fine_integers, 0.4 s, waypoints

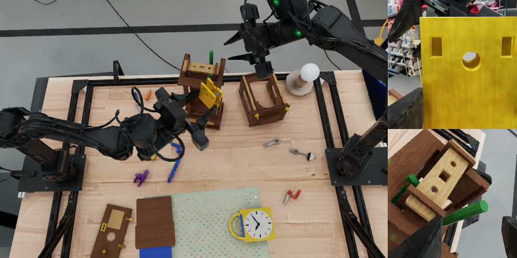R 227 -78 359, 10 82 -56, 83 24 50, 34. L 88 -7 346, 62 -79 5, -78 -62 -6, 52. Camera -287 1 1009, 41 3 -91, -1 -100 -4
22743,-7810,35922,-12410,-21628,-12244,3416,8755,-716,34557,16199,-8517,17581,5200

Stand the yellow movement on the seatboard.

22680,-7773,35973,-12384,-21632,-12249,3378,16387,-26,36687,18582,-4396,20968,1053
